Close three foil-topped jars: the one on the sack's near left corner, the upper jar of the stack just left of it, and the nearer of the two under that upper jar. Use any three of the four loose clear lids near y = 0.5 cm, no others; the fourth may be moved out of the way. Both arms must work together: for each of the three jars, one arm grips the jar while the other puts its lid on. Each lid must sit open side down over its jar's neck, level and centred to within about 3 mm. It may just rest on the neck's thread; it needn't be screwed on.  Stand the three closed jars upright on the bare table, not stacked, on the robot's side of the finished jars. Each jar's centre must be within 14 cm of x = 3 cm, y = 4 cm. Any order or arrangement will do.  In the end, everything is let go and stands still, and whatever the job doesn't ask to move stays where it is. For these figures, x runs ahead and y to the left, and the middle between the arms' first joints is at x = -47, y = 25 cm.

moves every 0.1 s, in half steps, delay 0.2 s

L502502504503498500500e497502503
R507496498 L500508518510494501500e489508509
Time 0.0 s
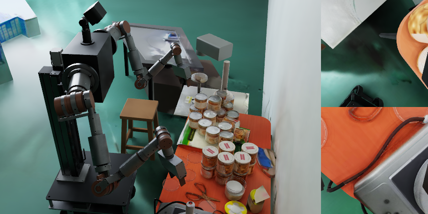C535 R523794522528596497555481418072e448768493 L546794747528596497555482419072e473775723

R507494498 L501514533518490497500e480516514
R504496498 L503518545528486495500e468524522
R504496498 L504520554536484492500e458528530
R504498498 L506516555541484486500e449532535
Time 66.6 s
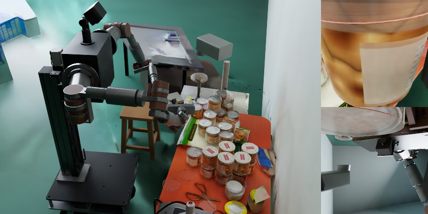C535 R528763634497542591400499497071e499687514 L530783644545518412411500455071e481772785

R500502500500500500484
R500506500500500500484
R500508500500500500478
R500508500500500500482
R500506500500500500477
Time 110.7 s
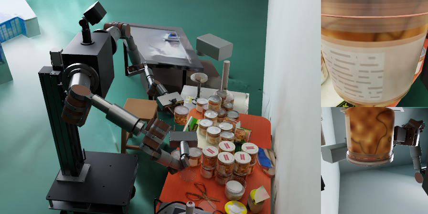C535 R531781604501506600400500501071e489720497 L530783645545518413411500454070e472778782

R429512331500530503500e419456391
R432504352497530503500e419454407
R443498382497528503500e429460429
R463498429499518502500e454476458
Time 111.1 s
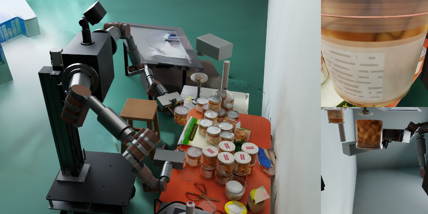C535 R517783570520506598402500520071e475712476 L530783645545518413411500454070e472778782

R487500473499506502500e482492484
R498500496
hold
hold
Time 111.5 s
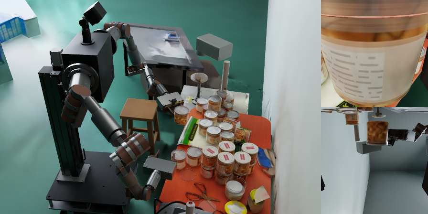C535 R511783557531507595405499531071e466707467 L530783645545518413411500454070e472778782

hold
L503500500e498500499
L507502498498498499490e495504493
L512504495498494499490e492508488
L518506492500492497490e489512480
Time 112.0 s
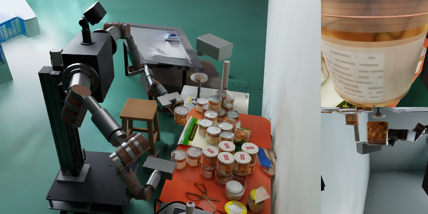C535 R511783557531507595405499531071e466707467 L530784645545518413411500454070e472778782

L522508490498490496490e484516473
L523512488495488496490e481518467
L524514484495488496490e477518462
L524518481498488496490e476520458
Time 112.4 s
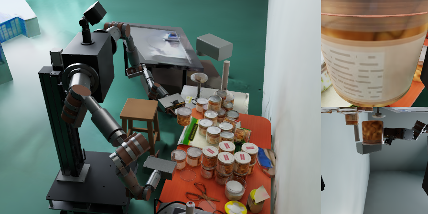C535 R511783557531508595405499531071e466707467 L534785643551515416414502448070e469780777

L523522480498488496490e472520452
L517526477498488496490e469518450
L514534475500488497490e469518447
L508538472498490499490e468516446
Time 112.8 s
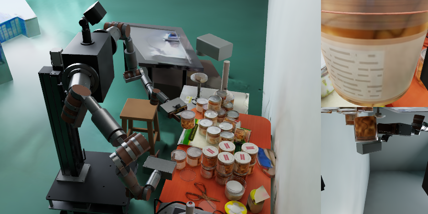C535 R511783557531508595405499531071e466707467 L539789639559512420420503441070e464784768

L502540470500490500490e466514444
L498546469502492501490e468510446
L492546464500494503490e466508444
L486546464502496504490e469506447
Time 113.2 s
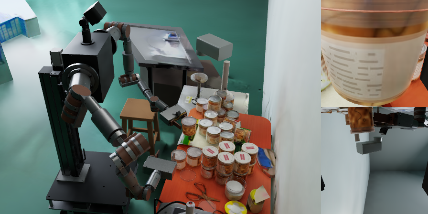C535 R511783557531508595405499531071e466707467 L540797632565511424424504435070e457787757

L480548465500496506490e469504450
L476544464502498504490e471502451
L476542464503500505490e474500457
L478538468502498507490e479498460
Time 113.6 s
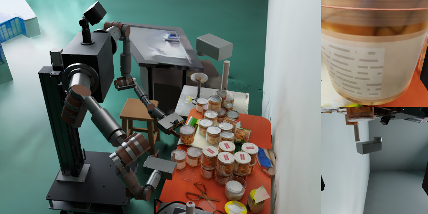C535 R511783557531508595405499531071e466707467 L536807625566513426426502433070e450788746

L477534472e481498467
L478528476502502504490e484498473
L485522484e487498481
L492512491e492498488
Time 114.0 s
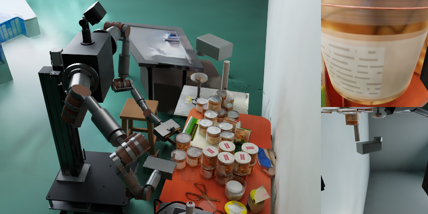C535 R511783557531507595405499531071e466707467 L530815618566517427426501433070e446788738

L497504497e498500496
hold
hold
hold
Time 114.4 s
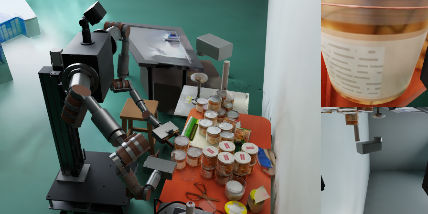C535 R511783557531508595405499531071e466707467 L529818616565518427425500433070e444788736

hold
L500512500
L500524500
L500524500
L501520498
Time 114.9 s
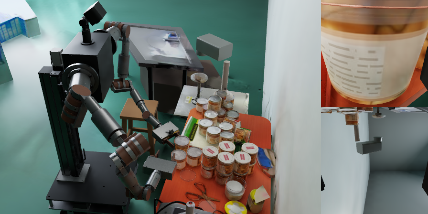C535 R511783557531508595405499531071e466707467 L529819617566518427426500433070e445788736

L501518498
L500510500
hold
L500502500499500502514
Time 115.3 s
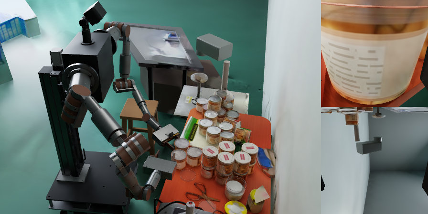C535 R511783557531508595405499531071e466707467 L529823616566518427425500433070e450787737

hold
hold
hold
hold
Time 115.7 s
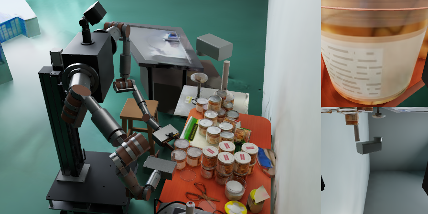C535 R511783557531508595405499531071e466707467 L529823616565517426425500434072e450787737

hold
L496490505
L492478509
L491476511
L491478511
L491476511e475504510
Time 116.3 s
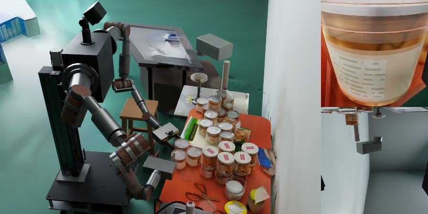C535 R511783557531508595405499531071e466707467 L528820617566517427425500433072e447788738

L491478511e477504509
L489476509
L492480509
L496492505
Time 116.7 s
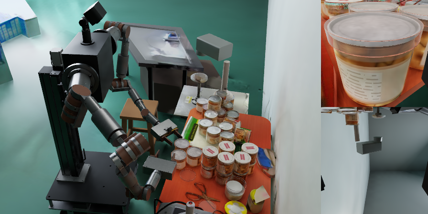C535 R511783557531508595405499531071e466707467 L527815620566517427425500433072e441789739

hold
hold
hold
L492490501e480500496
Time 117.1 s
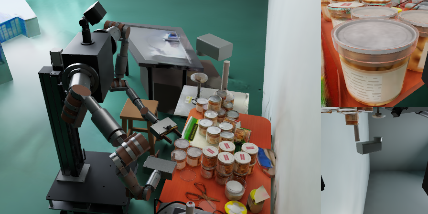C535 R511783557531508595405499531071e466707467 L526813620566517427426500433072e436789739

L472470508496502499500e450500500
L456456523494502500500e424498506
L454454542e407492510
L459462554e404488510
L475478557504496501500e424486511
